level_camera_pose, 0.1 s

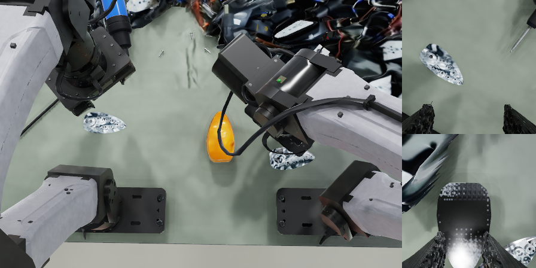R 107 671 174, 16 97 18, 74 0 -67, 30. L -168 605 208, 0 100 0, 76 0 64, 54. Camera 704, -4 97 22, 100 4 0
R527668293516597518574500433030 L458651302500600500576500564054

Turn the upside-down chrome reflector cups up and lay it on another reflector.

R527666293516597518574500432028 L458651302500600500577500564055
